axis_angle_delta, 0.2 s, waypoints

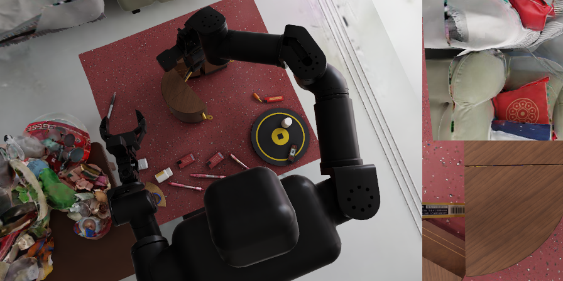R 543 -52 238, -5 10 -99, 95 30 -2, 12. L 476 222 272, 95 -17 -27, -17 -99 1, 94. Camera 138 42 1349, 12 -5 -99, -38 -92 0

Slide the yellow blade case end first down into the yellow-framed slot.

right position: -0.1 0.2 -0.3; rotation: -0.43 0.84 -0.33 0.1; gripper: 0.0
